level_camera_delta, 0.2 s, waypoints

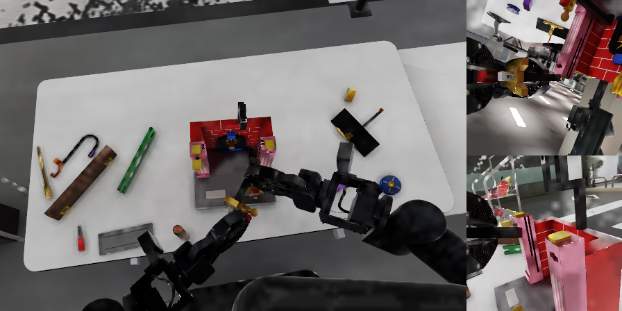R 44 716 225, -86 37 36, 29 92 -25, 14. L 16 698 124, 74 -4 67, -26 -93 24, 16. Camera 925, 0 93 36, 100 0 0

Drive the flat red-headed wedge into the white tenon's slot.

R500500500500500500486 L499500500500499499484
